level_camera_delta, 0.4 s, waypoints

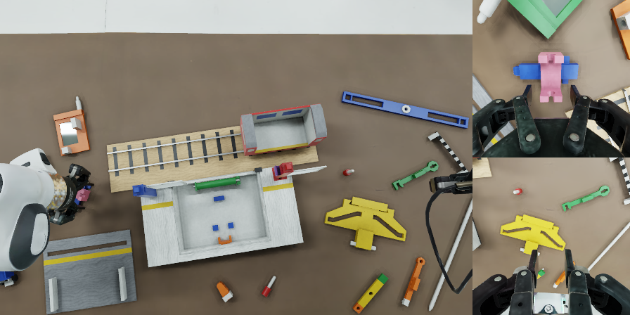R 401 613 41, 0 100 0, 100 0 7, 30. L -377 844 30, 2 100 0, 29 -1 96, 58. Camera 873, 1 99 15, 100 -1 0

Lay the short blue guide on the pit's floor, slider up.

R499500499500500500499 L499499500500501501501
